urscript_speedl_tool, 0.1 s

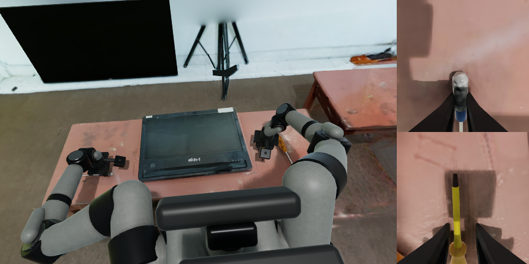R 268 880 604, 0 100 -1, -97 0 24, 28. L -432 878 491, -1 100 1, 5 1 -100, 12. Camera 893, -2 78 63, 100 3 0

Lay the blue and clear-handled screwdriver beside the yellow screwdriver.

speedl(in_tool([0.001, -0.001, -0.095, 0.00, 0.02, 0.02]), a=5) # right
rq_move(127) # right
speedl(in_tool([0.032, 0.005, -0.075, -0.03, 0.01, 0.03]), a=5) # left
rq_move(255) # left
